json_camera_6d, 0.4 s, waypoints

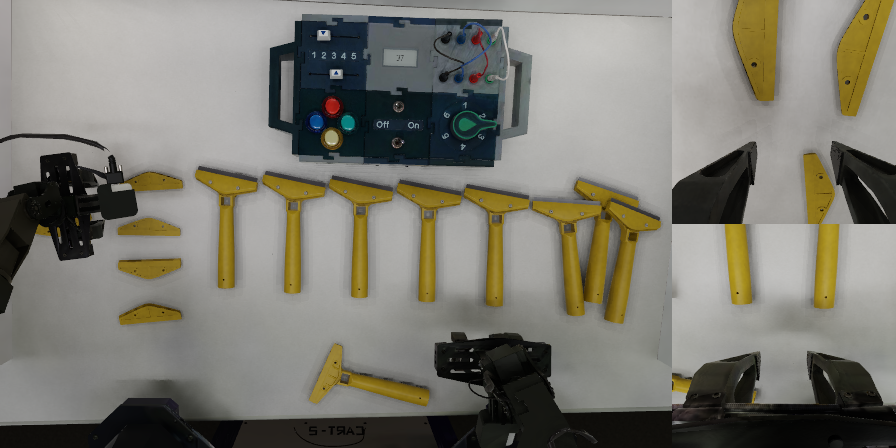R 211 175 777, 0 -7 100, 100 2 0, 44. L -386 -32 825, 1 -9 100, 11 99 9, 51. Camera 875, -1 8 -100
{"right": {"position": [0.211, 0.175, 0.777], "rotation": [0.016, -0.997, -0.071, 1.000, 0.017, -0.003], "gripper": 0.044}, "left": {"position": [-0.386, -0.032, 0.825], "rotation": [0.994, -0.106, -0.019, 0.107, 0.990, 0.090], "gripper": 0.051}}

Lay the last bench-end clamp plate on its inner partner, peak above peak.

{"right": {"position": [0.211, 0.174, 0.777], "rotation": [0.016, -0.997, -0.072, 1.000, 0.016, -0.003], "gripper": 0.044}, "left": {"position": [-0.462, 0.008, 0.839], "rotation": [0.979, -0.201, -0.031, 0.203, 0.975, 0.092], "gripper": 0.052}}
